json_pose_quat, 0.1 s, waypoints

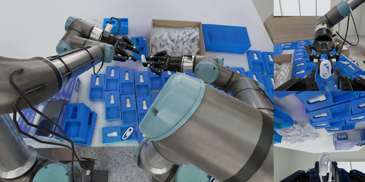R 495 -96 209, 29 91 -31, -95 31 2, 28. L 515 -48 231, -29 -90 -32, -95 31 -1, 40. Camera 24 -38 849, 44 -2 -90, -1 -100 1
{"right": {"position": [0.495, -0.096, 0.209], "rotation": [0.473, -0.470, 0.657, 0.351], "gripper": 0.028}, "left": {"position": [0.515, -0.048, 0.231], "rotation": [0.470, 0.475, -0.660, 0.343], "gripper": 0.040}}

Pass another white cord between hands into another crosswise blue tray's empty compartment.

{"right": {"position": [0.463, -0.158, 0.215], "rotation": [0.413, -0.425, 0.729, 0.343], "gripper": 0.000}, "left": {"position": [0.545, 0.012, 0.224], "rotation": [0.347, 0.494, -0.732, 0.316], "gripper": 0.041}}
